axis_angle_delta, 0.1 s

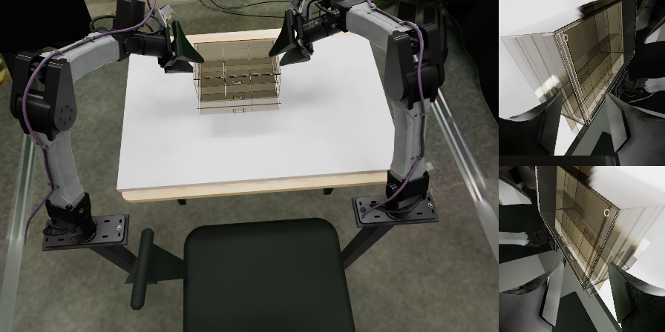R 411 -129 156, 10 86 -50, 19 -51 -84, 57. L 412 100 149, 23 -84 -49, -23 -54 81, 56. Camera -303 -6 921, 45 -2 -89, -7 -100 -1

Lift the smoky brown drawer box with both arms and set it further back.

right position: 1.5 0.3 2.2; rotation: 0.75 -0.12 0.65 7.7; gripper: 5.5
left position: 2.0 -3.9 4.0; rotation: -0.59 -0.27 -0.76 11.1; gripper: 5.4
